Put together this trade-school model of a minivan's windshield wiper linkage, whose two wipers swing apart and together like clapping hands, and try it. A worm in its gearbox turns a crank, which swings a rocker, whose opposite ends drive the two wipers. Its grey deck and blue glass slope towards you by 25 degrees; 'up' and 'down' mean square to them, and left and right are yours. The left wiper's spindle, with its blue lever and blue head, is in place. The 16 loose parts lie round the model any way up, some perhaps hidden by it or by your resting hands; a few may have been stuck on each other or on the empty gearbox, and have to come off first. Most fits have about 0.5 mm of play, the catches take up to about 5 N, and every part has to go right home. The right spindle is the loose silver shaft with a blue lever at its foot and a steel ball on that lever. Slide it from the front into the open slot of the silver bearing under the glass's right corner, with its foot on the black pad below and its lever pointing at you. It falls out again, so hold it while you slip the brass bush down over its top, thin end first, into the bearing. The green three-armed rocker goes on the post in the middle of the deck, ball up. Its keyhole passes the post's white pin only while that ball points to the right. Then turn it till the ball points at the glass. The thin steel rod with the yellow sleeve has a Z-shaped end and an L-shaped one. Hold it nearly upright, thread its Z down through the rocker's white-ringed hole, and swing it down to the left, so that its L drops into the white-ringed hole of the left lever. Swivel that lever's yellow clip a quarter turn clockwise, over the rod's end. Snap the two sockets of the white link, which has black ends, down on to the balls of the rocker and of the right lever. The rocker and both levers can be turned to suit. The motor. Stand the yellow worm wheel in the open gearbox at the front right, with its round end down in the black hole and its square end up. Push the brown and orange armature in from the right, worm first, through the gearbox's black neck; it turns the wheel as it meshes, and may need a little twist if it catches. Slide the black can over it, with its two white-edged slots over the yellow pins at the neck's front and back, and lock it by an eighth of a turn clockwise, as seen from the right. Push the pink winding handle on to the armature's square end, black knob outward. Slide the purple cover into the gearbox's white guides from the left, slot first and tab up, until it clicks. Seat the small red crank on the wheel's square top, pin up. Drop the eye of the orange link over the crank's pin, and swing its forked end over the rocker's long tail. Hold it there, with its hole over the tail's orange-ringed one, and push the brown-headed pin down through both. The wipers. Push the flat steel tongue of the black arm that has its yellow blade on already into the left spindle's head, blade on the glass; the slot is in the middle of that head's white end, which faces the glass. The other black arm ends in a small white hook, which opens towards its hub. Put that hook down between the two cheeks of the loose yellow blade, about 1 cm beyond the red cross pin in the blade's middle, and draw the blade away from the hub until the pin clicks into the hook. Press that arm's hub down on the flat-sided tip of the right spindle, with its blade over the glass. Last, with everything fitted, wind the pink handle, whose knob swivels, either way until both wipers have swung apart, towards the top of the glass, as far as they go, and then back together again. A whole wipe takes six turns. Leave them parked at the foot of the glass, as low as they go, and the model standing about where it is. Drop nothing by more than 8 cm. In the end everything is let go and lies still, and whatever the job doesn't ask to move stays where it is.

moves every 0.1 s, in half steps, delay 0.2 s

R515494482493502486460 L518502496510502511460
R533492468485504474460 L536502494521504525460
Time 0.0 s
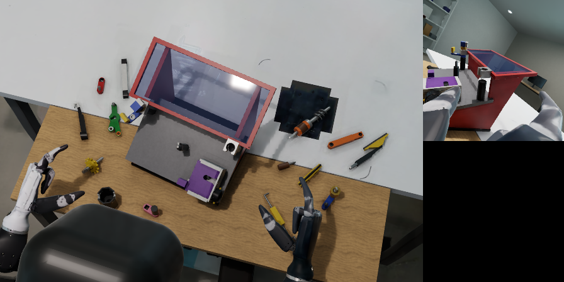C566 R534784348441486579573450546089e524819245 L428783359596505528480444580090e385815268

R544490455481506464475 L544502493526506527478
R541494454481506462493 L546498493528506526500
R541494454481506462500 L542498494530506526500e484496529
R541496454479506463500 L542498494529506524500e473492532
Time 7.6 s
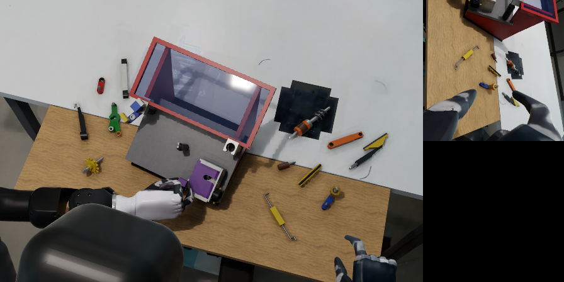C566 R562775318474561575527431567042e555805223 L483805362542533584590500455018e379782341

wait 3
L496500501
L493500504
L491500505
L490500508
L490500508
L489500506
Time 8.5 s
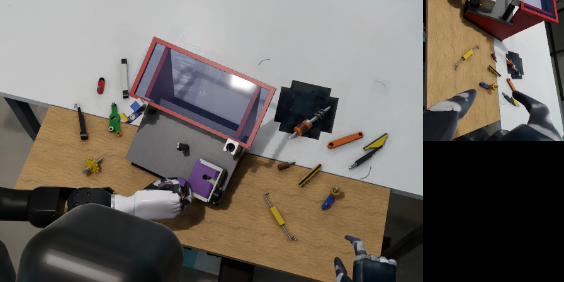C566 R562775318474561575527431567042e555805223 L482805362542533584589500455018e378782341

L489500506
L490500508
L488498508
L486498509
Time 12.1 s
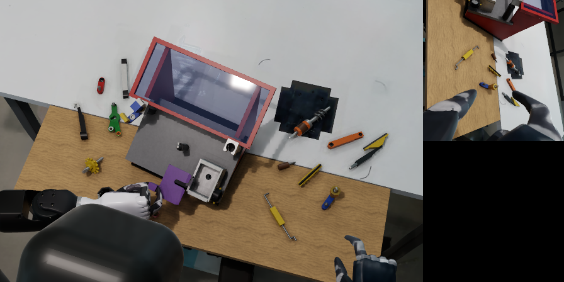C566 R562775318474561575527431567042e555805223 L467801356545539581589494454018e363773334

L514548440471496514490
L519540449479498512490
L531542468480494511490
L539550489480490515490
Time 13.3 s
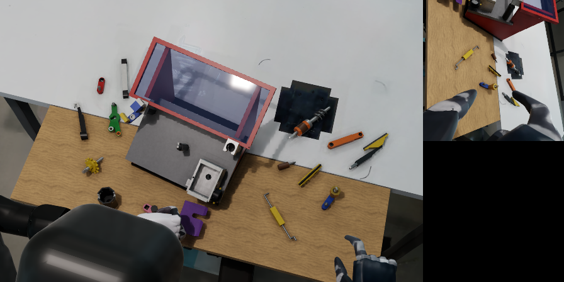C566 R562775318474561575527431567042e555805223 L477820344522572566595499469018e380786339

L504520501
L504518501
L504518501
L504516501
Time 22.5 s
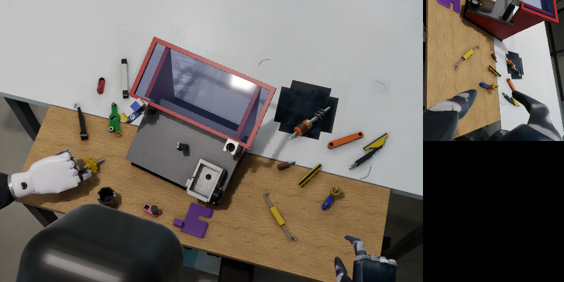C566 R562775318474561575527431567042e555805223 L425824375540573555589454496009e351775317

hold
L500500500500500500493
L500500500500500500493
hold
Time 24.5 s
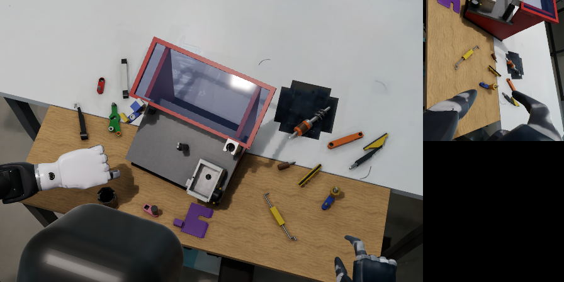C566 R562775318474561575527431567041e555805223 L446802365529587539595468502000e352764326

L578450482492506509500
L553462488495504504500
L556468489495504504500
L563476487489502512500
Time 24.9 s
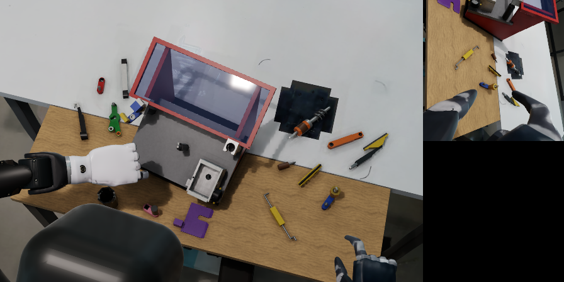C566 R562775318474561575527431567041e555805223 L460793361523592532597476501000e363763339

L580474479486504513500
L559470488493504504500
L561480492494502506500
L566492494488500515500
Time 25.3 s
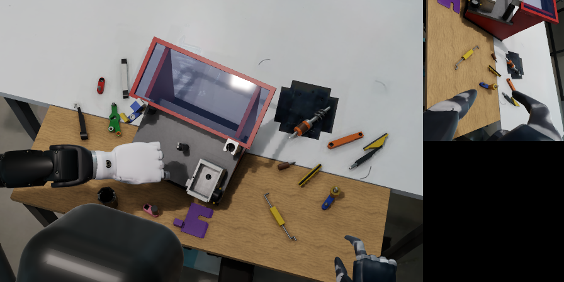C566 R562775318474561575527431567041e555805223 L471789358515596524599484502000e376762349

L578494486487502517500
L554486492494502508500
L544496493494502508500
L538506500491498511500e558504514
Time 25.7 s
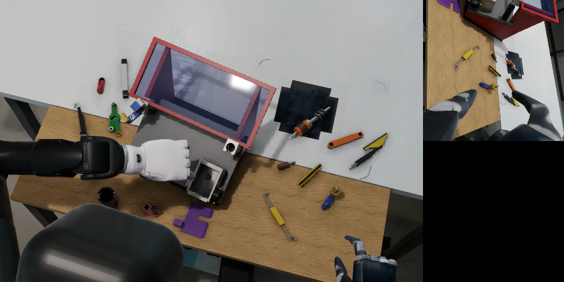C566 R562775318474561575527431567041e555805223 L482788357506598518600493503000e391761357

L540510499491498511500e559508512
L536508494490500508500
L524500496493500504500
L515506499
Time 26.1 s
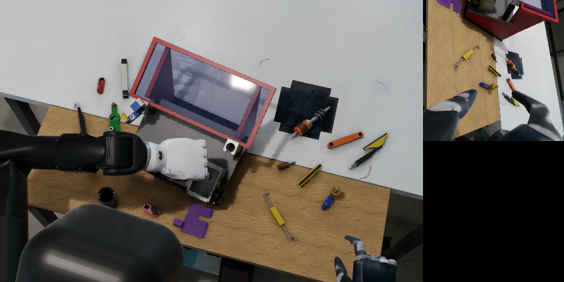C566 R562775318474561575527431567041e555805223 L489790358498599513600501504000e401760359

L511510501
L509514501
L509514501
L509514501
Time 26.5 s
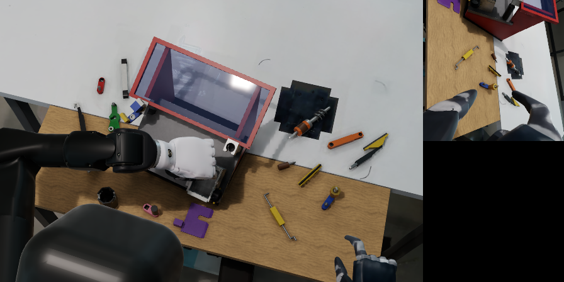C566 R562775318474561575527431567041e555805223 L492790358496599511600503505000e405761360

L509514501
L504510501
L501506497
hold
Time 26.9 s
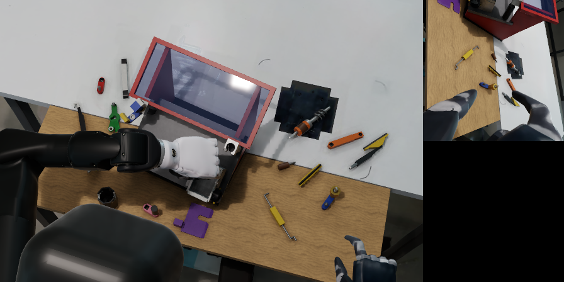C566 R562775318474561575527431567041e555805223 L494792359497599512600503505000e406761360

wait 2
L501502497500500500535
L502502499500500500535
L500500500500500500522
L500500500500500500505
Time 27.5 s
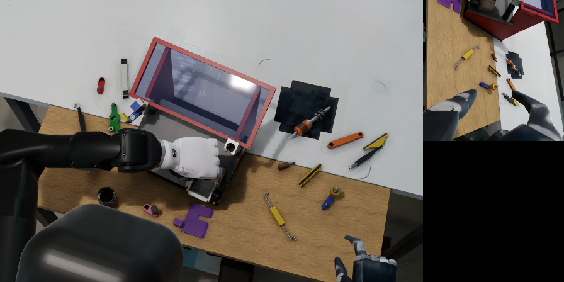C566 R562775318474561575527431567041e555805223 L494792359496599512600503505019e406762360

hold
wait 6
L493472498
L487444498
L467442507500488487508
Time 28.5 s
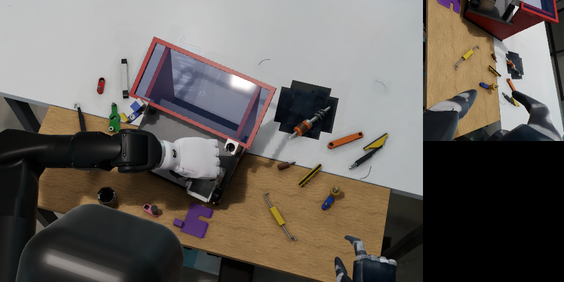C566 R562775318474561575527431567041e555805223 L494792359496599511600503504029e406761360

L453448522500476475508
L431472521495472474506
L421486516494472477500
L443492511497480486500e438538466
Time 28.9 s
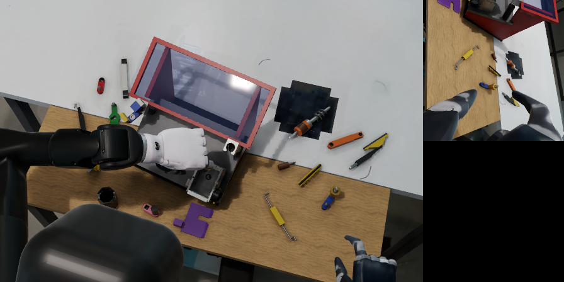C566 R562775318474561575527431567041e555805223 L488782360506599511599493513033e398759359

L442494509497480486500e440544461
L434490506495478479500
L445496506495482485500
L439500508495478485500
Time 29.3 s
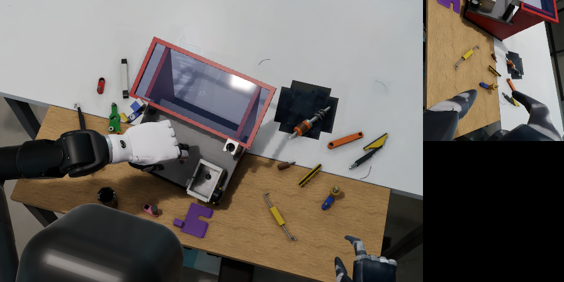C566 R562775318474561575527431567041e555805223 L477779362518598511594480527034e384766352

L433494502495476479500e436548435
L442498503495482485500e453550444
L439508502493480486500
L430502500495476480500
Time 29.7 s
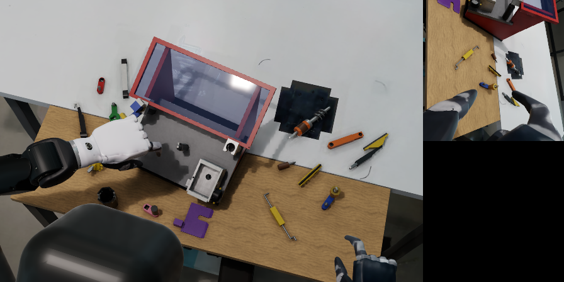C566 R562775318474561575527431567041e555805223 L464777364530595512585468542034e370772341

L441498501497482484500
L437508496493482486500e465546428
L430502499494476481500e468558412
L446506495494480483500
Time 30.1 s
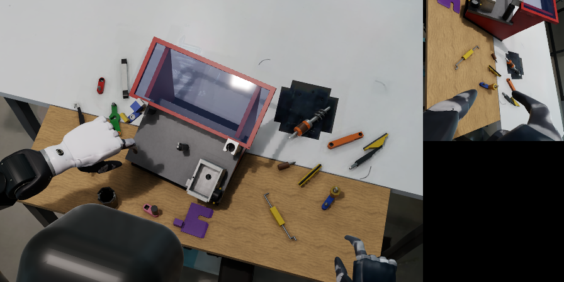C566 R562775318474561575527431567041e555805223 L455776365539591515576459551034e362777330

L443512494492482484500
L432504494493478479500
L444506496495482487500e492540427
L442512492494482487500e501548423
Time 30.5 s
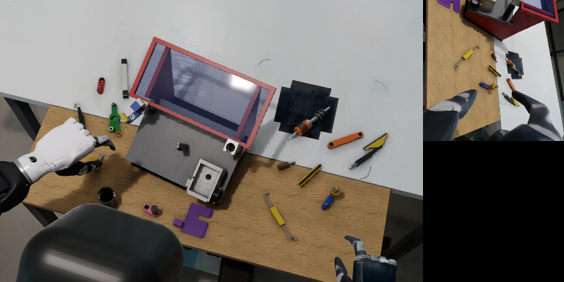C566 R562775318474561575527431567041e555805223 L444774365549585519561451562034e357785317

L435502495494478477500
L444504496494480481500
L445510493493482486500
L445506493494482483500e513532432
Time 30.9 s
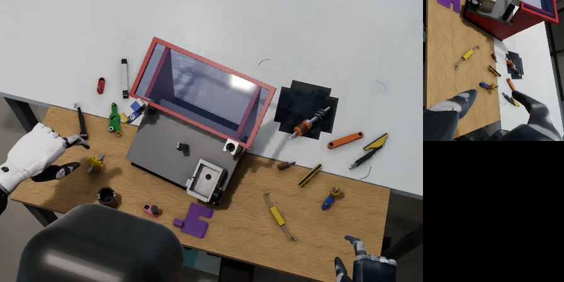C566 R562775318474561575527431567041e555805223 L432774364556579524547446570034e355791302

L444502496497480484500e519536437
L467504496496488489500
L473504496497492491500
L473502496497492491500
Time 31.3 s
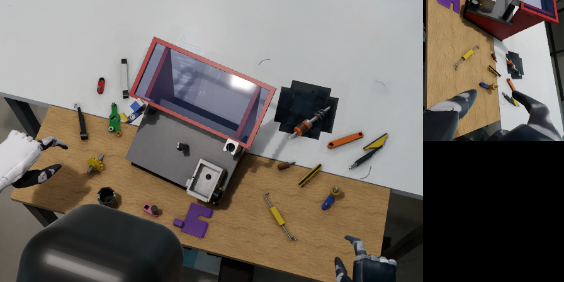C566 R562775318474561575527431567041e555805223 L423774364560574530533443576034e356796290

L472502499497490491500
L476500498497492492500e516518480
L480500498498494494500e518520485
L485498499500496494500
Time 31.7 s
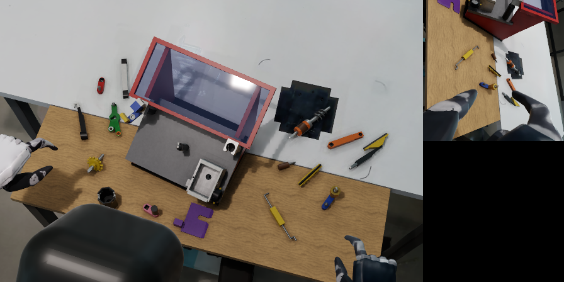C566 R562775318474561575527431567041e555805223 L418775363562571532525443578034e357798285

L485500499500496494500
L482500498498494494500
L487500498498496494500
L493498498
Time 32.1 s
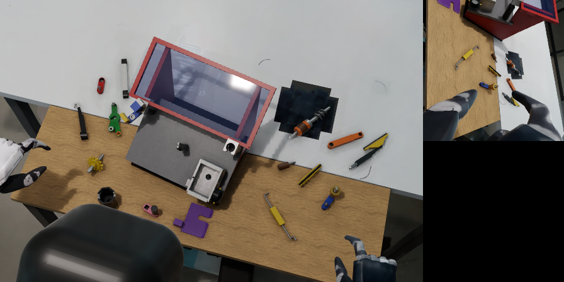C566 R562775318474561575527431567041e555805223 L415775363564569534521442579034e360800283

hold
Le507508502
Le507508502
hold
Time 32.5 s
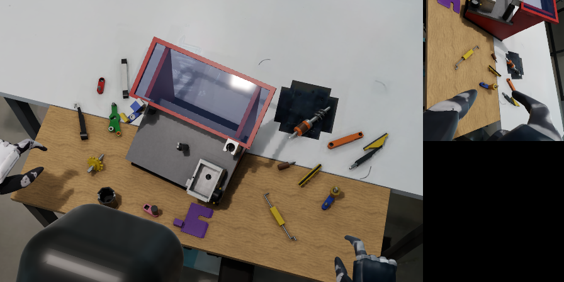C566 R562775318474561575527431567041e555805223 L414775363564569534519443580034e360800281

hold
hold
L502512499508508510486
L504524501518518521486
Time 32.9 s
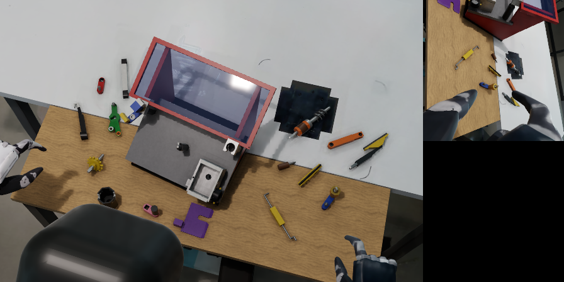C566 R562775318474561575527431567041e555805223 L413775363565568534518443580034e361801281

L503530503521520525494
L503534503519520525500
L503532503519520525500
L503532503519522525500e468470507
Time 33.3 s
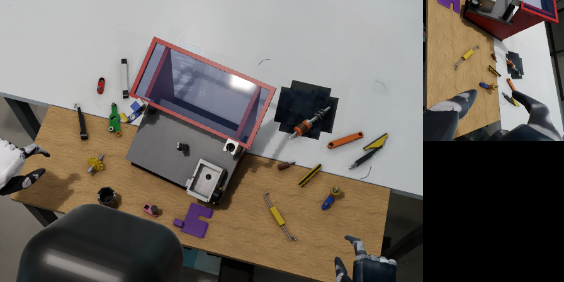C566 R562775318474561575527431567041e555805223 L415779362560572536536436569026e360800281

L505532502519522525500e448442507
L504536499518522528500
L503538497519522530500
L503542497517524532500e434396529
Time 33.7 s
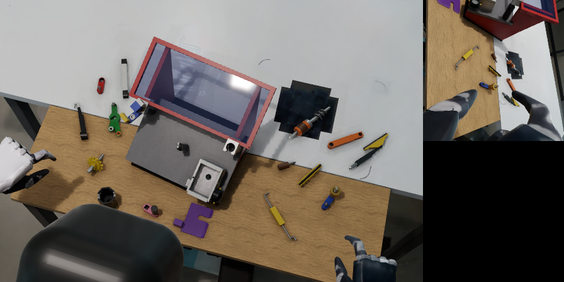C566 R562775318474561575527431567041e555805223 L416784363553575540555434551026e354793283

L503540497517524530500e450408538
L503538497517522530500
L503536501519522530500
L507532502520522527500e486452541
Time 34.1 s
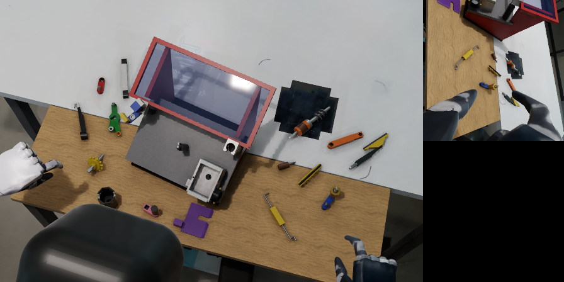C566 R562775318474561575527431567041e555805223 L416792362543579543576442530026e343776289

L508528504522524526500
L506528504522524526500
L506528506522522526500
L508528506522522526500
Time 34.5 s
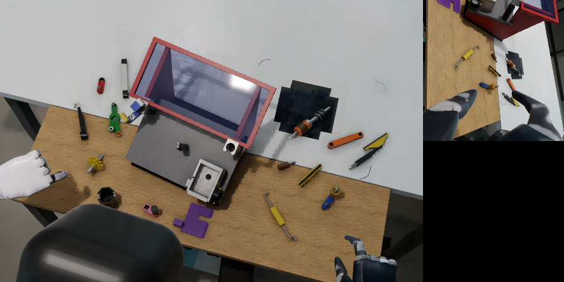C566 R562775318474561575527431567041e555805223 L417798362537580548587452512026e341770295

L510526505523524524500e501474540
L510526505523524524500e501472540
L507526508524522526500
L510524509524522526500
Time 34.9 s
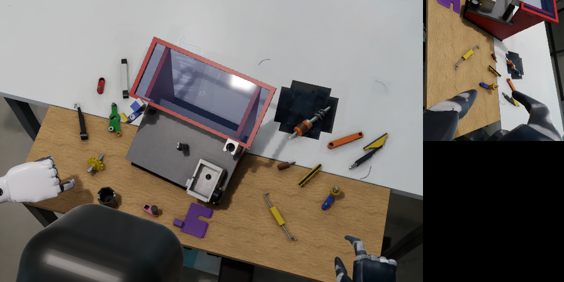C566 R562775318474561575527431567041e555805223 L419805362531578554594468491026e341767301

L511524509523524524500
L513526506521524525500e509480539
L513528508521522525500e509476544
L510524511524524526500
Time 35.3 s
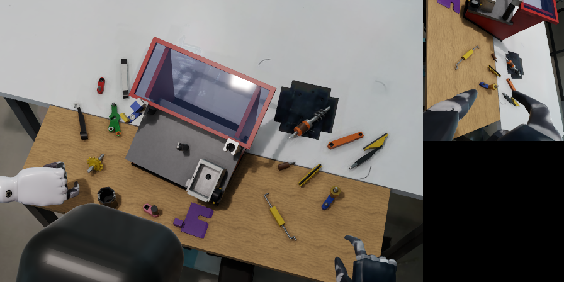C566 R562775318474561575527431567041e555805223 L420812363526574561595491470026e343765308

L511520513525524523500
L515522512524524521500
L517524511520522521500e515490539
L517520513514518516500e516484541
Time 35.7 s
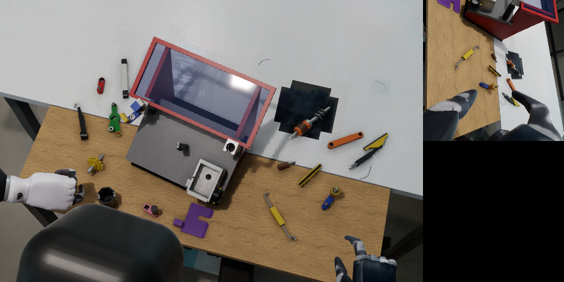C566 R562775318474561575527431567041e555805223 L420817365524569569590511458026e344763314

L511508515512512511500
L509500520508504506500
L510502518
L510504516e511484526
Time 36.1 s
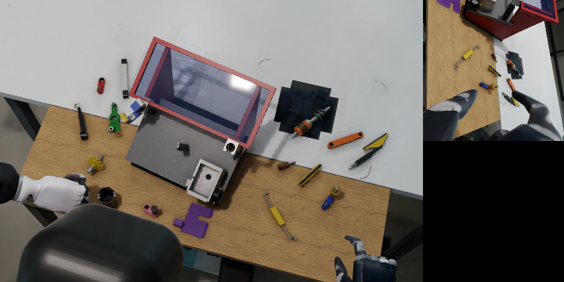C566 R562775318474561575527431567041e555805223 L422821366525566571583523450026e347762319

L509506514e510478528
L506502517
L507498521
L506498513
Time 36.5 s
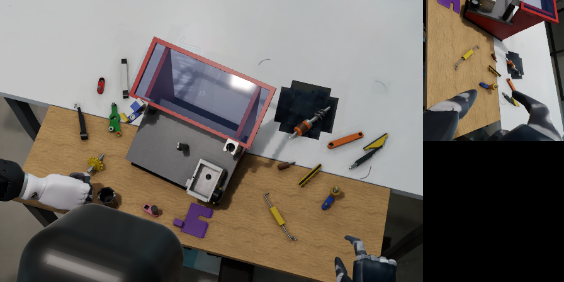C566 R562775318474561575527431567041e555805223 L424823369524566571583524449026e349761323

L506500504e503490509
Le503488508
hold
L499496504
